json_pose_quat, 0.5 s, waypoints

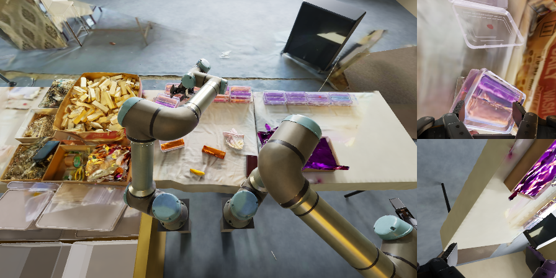R -56 -745 313, 62 -48 -62, 78 50 39, 87. L 674 174 172, 2 60 -80, -20 79 58, 66. Camera -161 1 1050, 51 -3 -86, -3 -100 1
{"right": {"position": [-0.056, -0.745, 0.313], "rotation": [0.435, 0.501, 0.747, -0.032], "gripper": 0.087}, "left": {"position": [0.674, 0.174, 0.172], "rotation": [0.040, -0.091, 0.945, 0.313], "gripper": 0.066}}

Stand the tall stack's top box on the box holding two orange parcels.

{"right": {"rotation": [0.435, 0.502, 0.747, -0.032]}, "left": {"position": [0.674, 0.157, 0.157], "rotation": [0.090, 0.138, 0.850, 0.500]}}
